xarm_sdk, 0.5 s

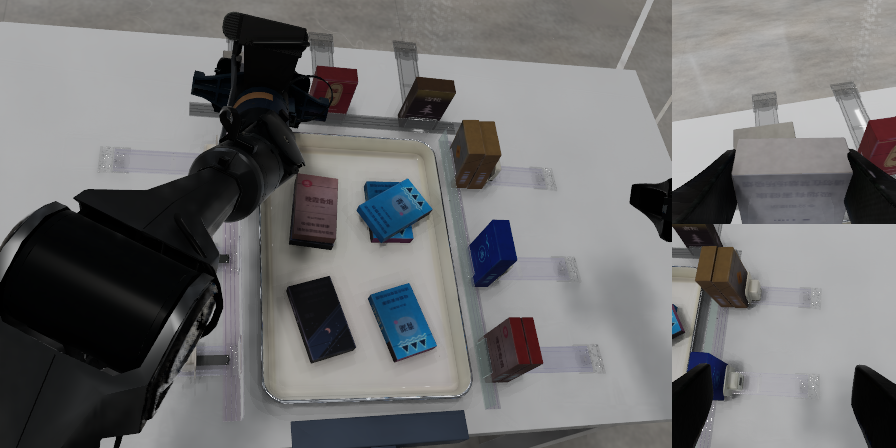R 275 -285 250, 63 5 -77, 6 -100 -2, 72. L 479 122 155, 88 -10 -47, -14 -99 -5, 52. Camera -8 199 719, 45 -23 -87, -9 -97 21
right.set_servo_cartesian([275.3, -284.9, 250.3, -178.4, -39.3, 2.2])
right.set_gripper_position(617)
left.set_servo_cartesian([479.5, 122.1, 155.0, -173.8, -61.5, -13.3])
left.set_gripper_position(444)

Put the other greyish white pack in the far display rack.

right.set_servo_cartesian([275.3, -285.0, 250.3, -178.4, -39.3, 2.2])
right.set_gripper_position(607)
left.set_servo_cartesian([469.2, 136.8, 150.6, -179.9, -62.4, -1.2])
left.set_gripper_position(414)
